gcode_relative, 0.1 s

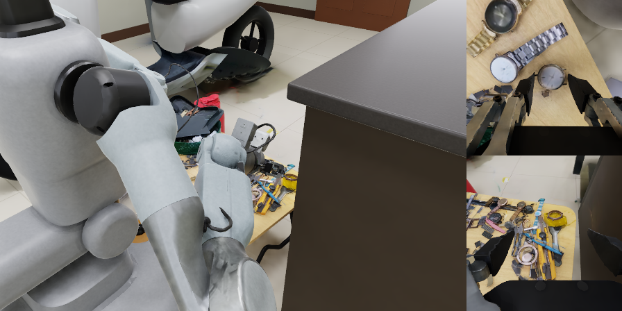R 423 -214 157, 81 12 -58, 13 -99 -2, 92. L 318 147 23, -3 -4 -100, -77 64 0, 44. Camera -276 -670 752, 63 53 -56, 64 -77 0

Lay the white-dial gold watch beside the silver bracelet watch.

T2 G91 G1 X-0.6 Y0.1 Z-1.0 A0.0 B0.0 C0.0 S0.0
